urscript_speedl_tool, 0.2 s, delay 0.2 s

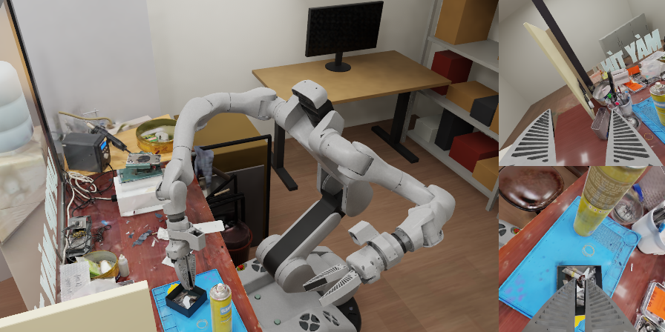R -204 1168 999, 13 93 -33, -55 -21 -81, 14. L 164 865 711, -87 29 -41, -22 52 82, 99. Base. Camera 1275, 0 56 83, 100 0 0

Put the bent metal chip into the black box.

speedl(in_tool([-0.006, -0.010, 0.053, 0.00, 0.02, 0.02]), a=5) # right
rq_move(233) # right
speedl(in_tool([0.000, 0.000, 0.000, 0.00, 0.00, 0.00]), a=5) # left
rq_move(42) # left
set_base([0.000, 0.000, 0.00])
